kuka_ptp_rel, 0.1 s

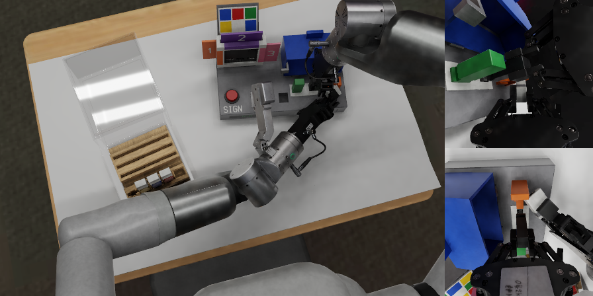R joints 111 46 -131 -92 -133 -38 -51, 439 -258 93, 3 10 -99, -98 22 -1, 14. L joints -51 1 103 -75 -123 -29 4, 403 -280 70, 56 -81 -19, -29 -41 87, 13. Camera 116 32 1058, 24 -7 -97, -27 -96 0

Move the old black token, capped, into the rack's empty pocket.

R: PTP_REL {A1 0.15, A2 0.05, A3 0.02, A4 -0.07, A5 -0.02, A6 -0.08, A7 -0.08}
R: GRIP(0.0)
L: PTP_REL {A1 -0.04, A2 0.07, A3 -0.05, A4 -0.05, A5 -0.02, A6 0.33, A7 -0.31}
L: GRIP(0.0)
